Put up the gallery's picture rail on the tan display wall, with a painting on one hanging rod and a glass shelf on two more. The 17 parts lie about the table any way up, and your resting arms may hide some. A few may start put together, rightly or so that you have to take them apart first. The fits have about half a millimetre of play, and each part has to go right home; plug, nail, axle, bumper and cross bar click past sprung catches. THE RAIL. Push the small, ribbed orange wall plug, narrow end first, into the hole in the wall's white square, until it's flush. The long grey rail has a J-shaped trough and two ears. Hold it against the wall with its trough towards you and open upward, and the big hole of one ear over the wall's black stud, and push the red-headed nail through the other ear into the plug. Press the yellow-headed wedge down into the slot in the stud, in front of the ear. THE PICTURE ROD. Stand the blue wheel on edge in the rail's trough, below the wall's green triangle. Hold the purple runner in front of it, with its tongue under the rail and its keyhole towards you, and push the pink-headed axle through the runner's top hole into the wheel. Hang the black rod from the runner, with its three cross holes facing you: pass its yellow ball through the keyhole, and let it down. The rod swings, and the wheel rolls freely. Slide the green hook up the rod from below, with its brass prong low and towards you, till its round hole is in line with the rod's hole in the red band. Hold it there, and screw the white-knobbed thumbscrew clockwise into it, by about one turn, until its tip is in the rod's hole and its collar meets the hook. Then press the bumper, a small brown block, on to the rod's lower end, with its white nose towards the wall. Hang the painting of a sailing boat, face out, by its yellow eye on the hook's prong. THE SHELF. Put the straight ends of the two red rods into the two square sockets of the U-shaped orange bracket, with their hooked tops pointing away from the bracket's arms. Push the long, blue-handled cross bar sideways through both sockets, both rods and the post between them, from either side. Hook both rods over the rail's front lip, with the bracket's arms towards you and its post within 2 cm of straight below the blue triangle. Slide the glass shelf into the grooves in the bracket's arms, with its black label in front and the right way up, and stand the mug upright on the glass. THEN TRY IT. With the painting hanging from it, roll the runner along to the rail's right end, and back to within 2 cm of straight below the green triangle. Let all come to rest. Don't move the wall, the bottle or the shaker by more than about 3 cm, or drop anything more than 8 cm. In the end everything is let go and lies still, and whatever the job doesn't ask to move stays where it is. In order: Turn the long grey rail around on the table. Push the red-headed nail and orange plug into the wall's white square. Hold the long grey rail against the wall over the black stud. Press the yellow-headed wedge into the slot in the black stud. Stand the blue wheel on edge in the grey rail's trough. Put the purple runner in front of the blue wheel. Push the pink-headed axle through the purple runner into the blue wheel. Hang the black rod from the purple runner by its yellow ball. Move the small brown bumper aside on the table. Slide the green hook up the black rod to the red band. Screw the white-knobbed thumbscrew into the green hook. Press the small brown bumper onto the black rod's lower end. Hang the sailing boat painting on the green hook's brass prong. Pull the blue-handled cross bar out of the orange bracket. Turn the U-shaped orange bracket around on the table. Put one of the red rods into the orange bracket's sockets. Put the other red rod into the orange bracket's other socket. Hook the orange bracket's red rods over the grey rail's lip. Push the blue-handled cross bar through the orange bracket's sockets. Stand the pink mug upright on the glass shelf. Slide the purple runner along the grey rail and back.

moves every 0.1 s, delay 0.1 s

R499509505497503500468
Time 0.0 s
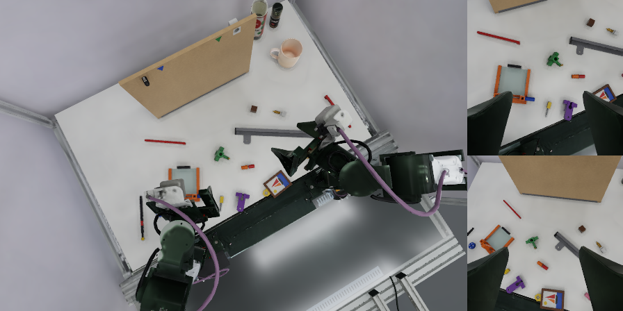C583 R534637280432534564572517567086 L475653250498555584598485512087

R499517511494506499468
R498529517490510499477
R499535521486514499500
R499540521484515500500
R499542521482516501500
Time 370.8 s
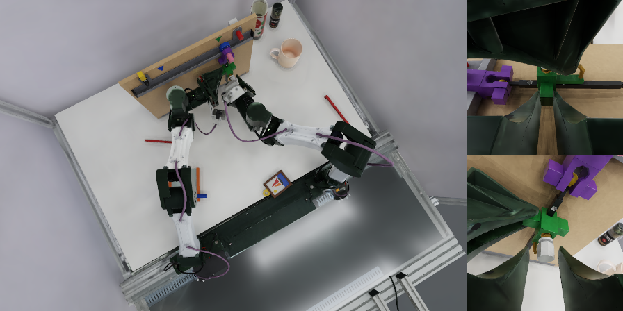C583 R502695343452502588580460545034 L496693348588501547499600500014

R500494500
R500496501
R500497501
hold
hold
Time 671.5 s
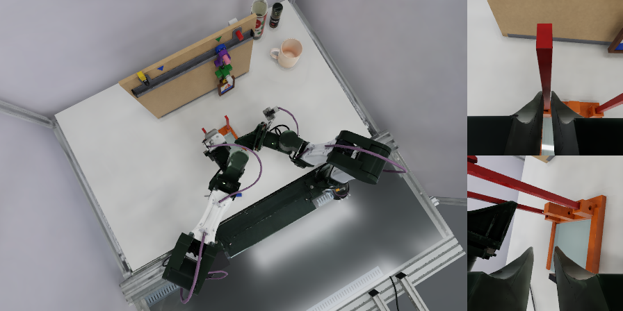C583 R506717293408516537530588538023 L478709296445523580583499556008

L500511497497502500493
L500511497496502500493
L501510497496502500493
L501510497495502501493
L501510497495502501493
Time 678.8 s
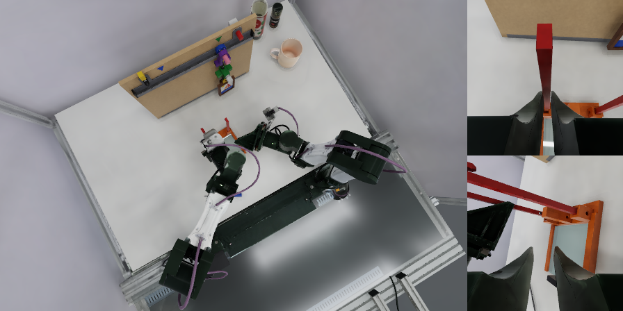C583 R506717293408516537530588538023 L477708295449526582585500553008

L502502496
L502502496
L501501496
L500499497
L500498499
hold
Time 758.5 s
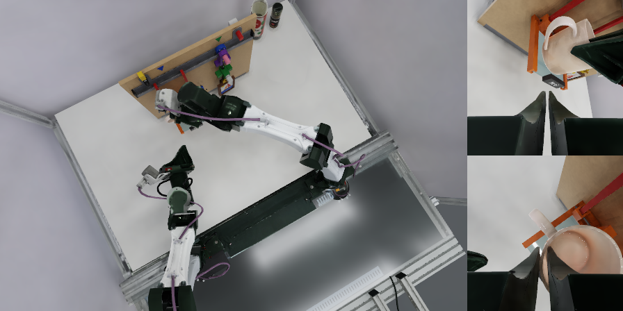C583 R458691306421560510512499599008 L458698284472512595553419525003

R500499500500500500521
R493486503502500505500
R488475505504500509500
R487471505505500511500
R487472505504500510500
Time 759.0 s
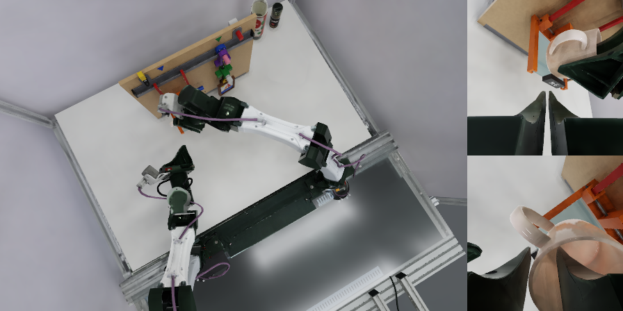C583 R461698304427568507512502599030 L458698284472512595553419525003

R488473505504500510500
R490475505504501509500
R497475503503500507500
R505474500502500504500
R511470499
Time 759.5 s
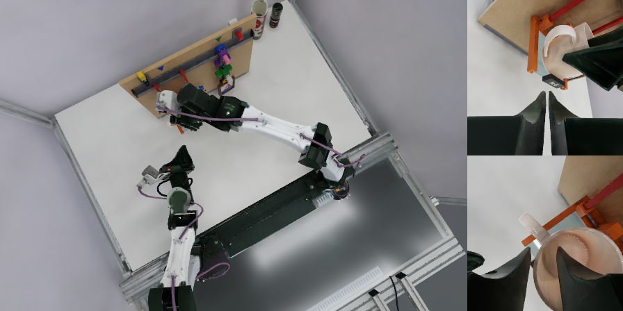C583 R458694306422562509512500599030 L458698284472512595553419525003

R515465498
R519462497
R522465497
R526474493
R529483490
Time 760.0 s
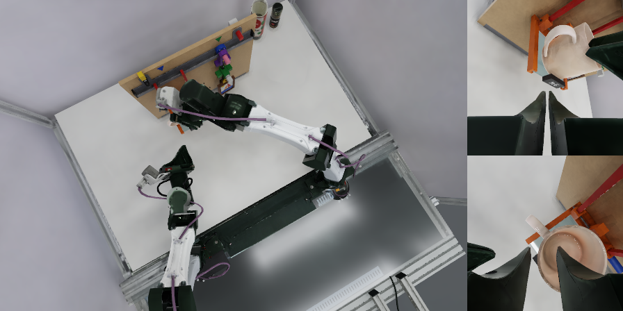C583 R460682305419558510512499599030 L458698284472512595553419525003

R533489488500502497500
R536494488501504497500
R535496492503508499512
R532494497505511503512
R527491502508516507509
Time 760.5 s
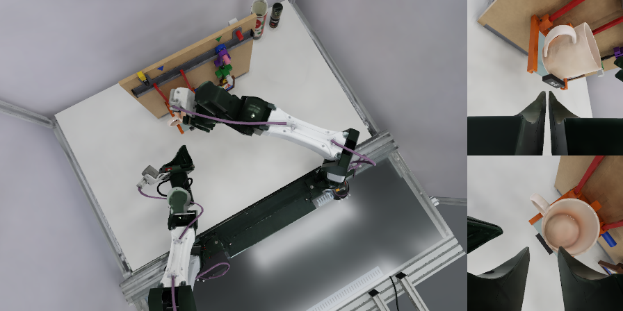C583 R471678302420559514515497599037 L458698284472512595553419525003

R524488506510519510500
R524487510511521512500
R525487513511523514500
R527488518510524515500
R527488521510525516500
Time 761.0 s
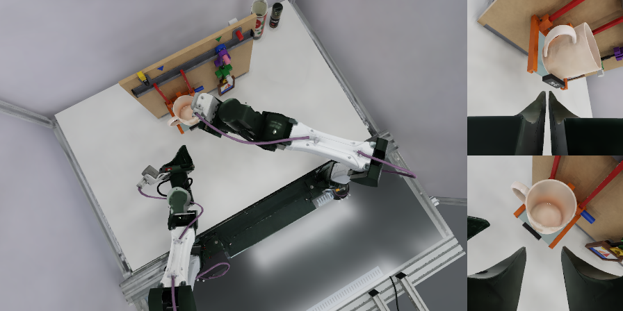C583 R482675303420547537536488593042 L458698284472512595553419525003

R524487529509525517500
R523488536508525517500
R520488543508525517500
R520490547507524516500
R518493540505520512500
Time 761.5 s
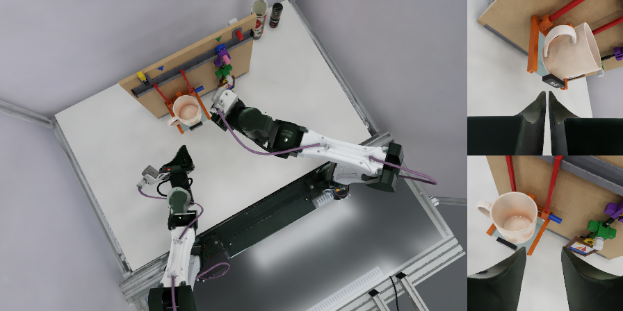C583 R490671314427526564563488577042 L458698284472512595553419525003

R520493540505519512500
R520495537505518512500
R519500533504516510500
R520502532503515509500
R518502527502513508500
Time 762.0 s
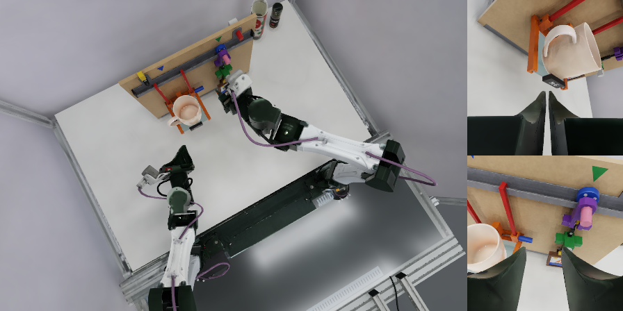C583 R496666327438511578578493562042 L458698284472512595553419525003

R516506524502512506500
R514509521501510505500
R510513514500508502500
R509516512499506501500
R508518511498506500500
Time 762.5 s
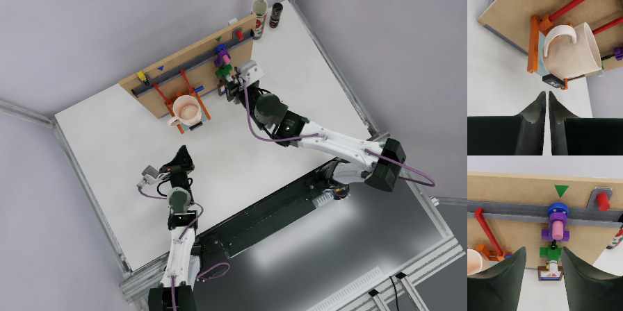C583 R499662333445502584584499555042 L458698284472512595553419525003

R509520512498506499500
R509520513498506499500
R509521512498506499500
R508522512498506498500
R506524510498505497500
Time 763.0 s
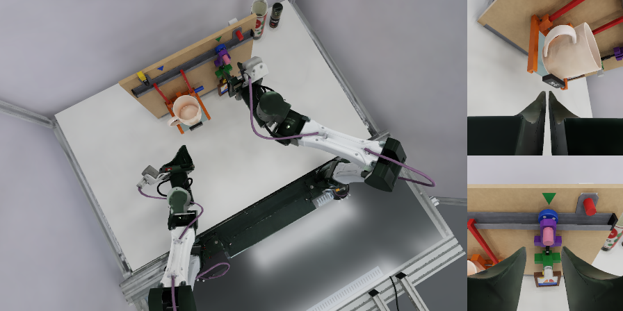C583 R502660336450498586586502550042 L458698284472512595553419525003

R504524507497503497500
R503525506497502496500
R502525505497502495500
R502525504497502495500
R502526504497502495500
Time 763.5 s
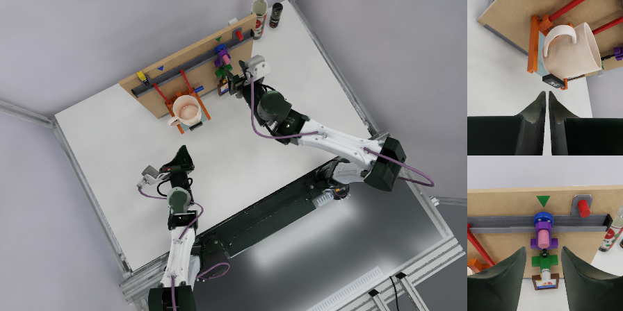C583 R503660337452497587587503549042 L458698284472512595553419525003

R502524504497502495500
R501515503498501497500
R501505501
hold
hold
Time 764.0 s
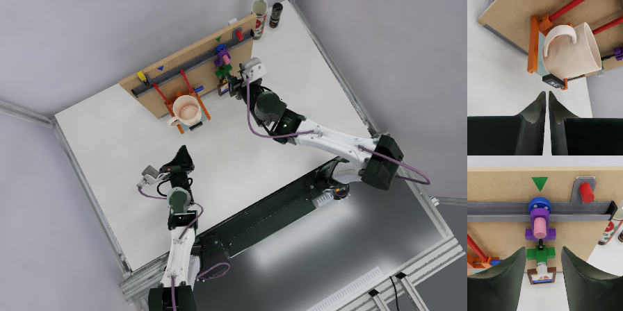C583 R503667338453501588588500547042 L458698284472512595553419525003

R501498499
R501498499
hold
R501498499
R501498499
R500497499
R501497500
R501497500
R500497499
R498497501
R496497503
R494497505
R491496508
R489496511
R486497513
R485499514
R485500514
R485500515
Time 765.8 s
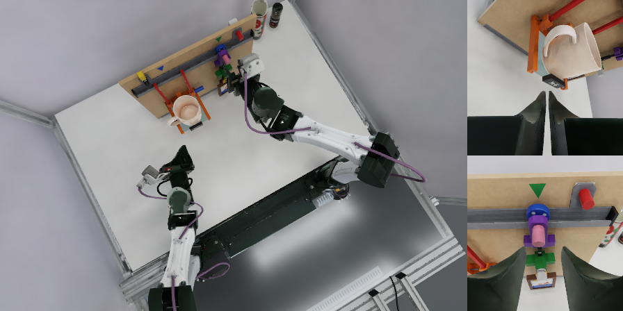C583 R501666342454501589589501546042 L458698284472512595553419525003

R486500514
R487501510
R487501509
R487501508499497499500
R487501509499497499500
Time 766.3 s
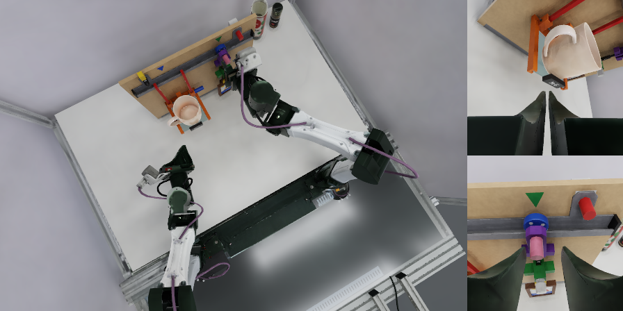C583 R500665346455500589589501545042 L458698284472512595553419525003

R487503509499497499500
R487505508499497498500
R488505506499497498500
R489504504499497498500
R491504504
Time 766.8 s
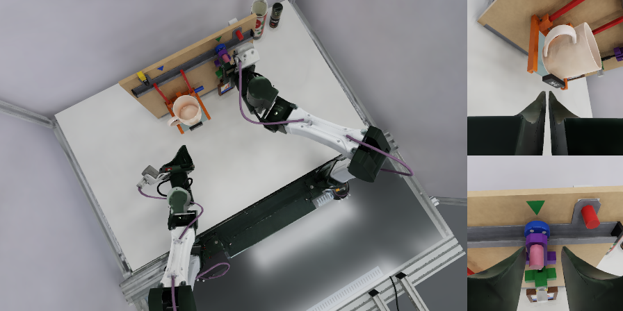C583 R498665348455500589589501545042 L458698284472512595553419525003

R491504503
R491504503
R491504503
R492504502
R495504501
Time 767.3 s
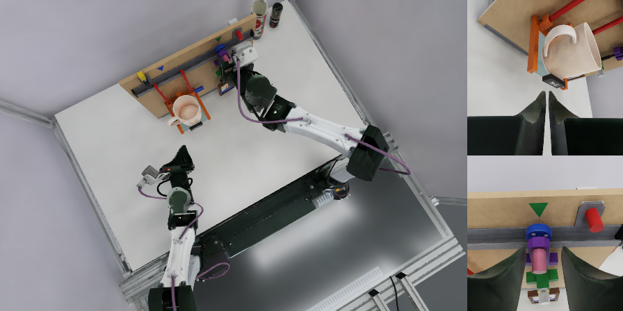C583 R497666349453501588588501547042 L458698284472512595553419525003

R498502500
hold
R500498500
R501498500
R501498500
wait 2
R500499500500501501491
R500499500500500501491
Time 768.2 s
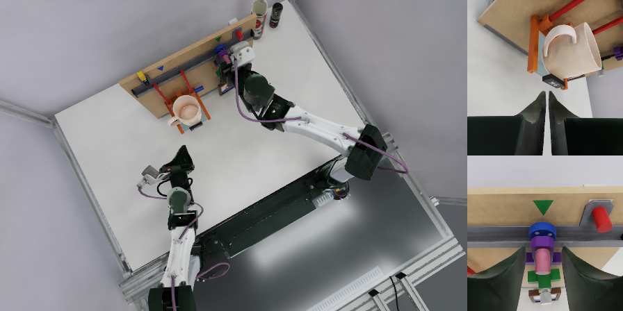C583 R496667349452502588588500548041 L458698284472512595553419525003

R499499500500500501493
hold
R500499500
R501499501
R503499502
R506499503
R509499505
R512499505
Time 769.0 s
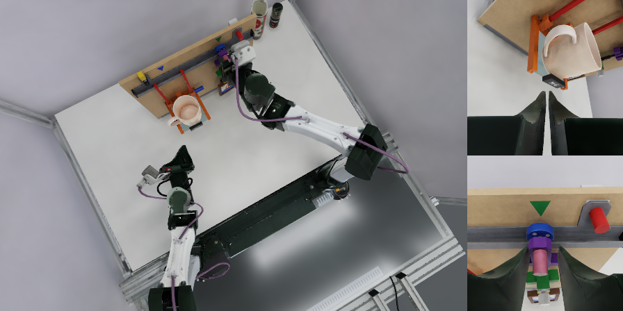C583 R497667349453502588588500547033 L458698284472512595553419525003

R517499507
R521500508
R525500508
R528498509
R528497508
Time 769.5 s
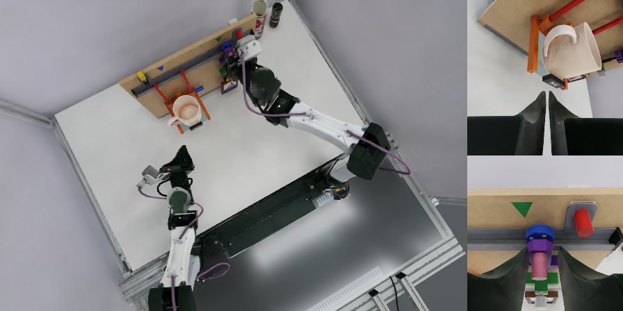C583 R501667353452503587588501548033 L458698284472512595553419525003

R528496508
R520497504
R518497503
R516497501
R517497502
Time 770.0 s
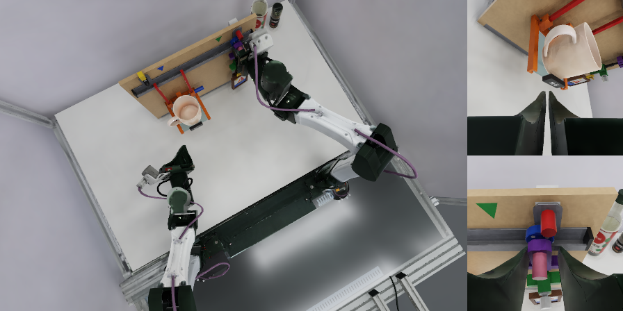C583 R507667357451503587587501549033 L458698284472512595553419525003

R518497503
R518497503
R516497501
R516497501
R515497501
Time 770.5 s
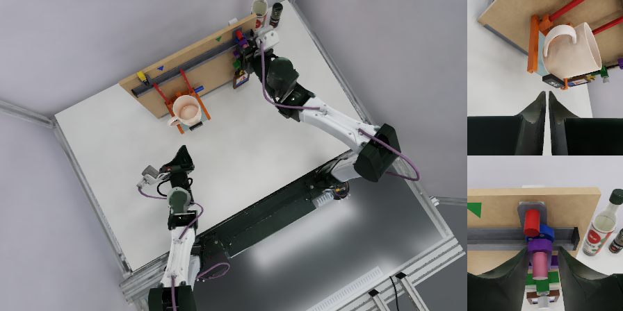C583 R511667359451503587587501549033 L458698284472512595553419525003

R513496500
R511496499
R509496498
R509496498
R509496498
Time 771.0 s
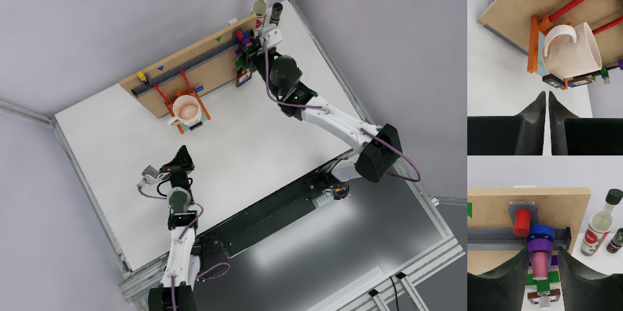C583 R513668360451503587587501549033 L458698284472512595553419525003

R509496498
R508496498
R505496499
R502497500
R500498500
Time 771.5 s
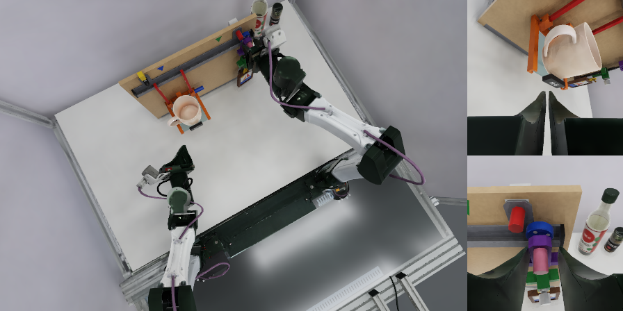C583 R515667359451503587587502549033 L458698284472512595553419525003

hold
hold
hold
hold
hold
hold
